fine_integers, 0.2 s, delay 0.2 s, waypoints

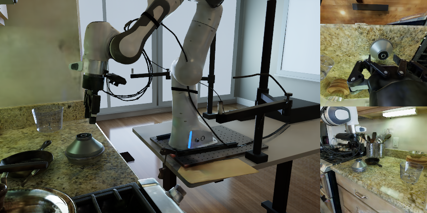R 413 52 132, 16 3 -99, -5 100 3, 82. Camera 538 982 416, -38 -89 -25, -92 39 0
41345,5189,13249,-649,29837,471,8243

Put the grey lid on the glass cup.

43117,7369,12872,-508,29686,-70,8229
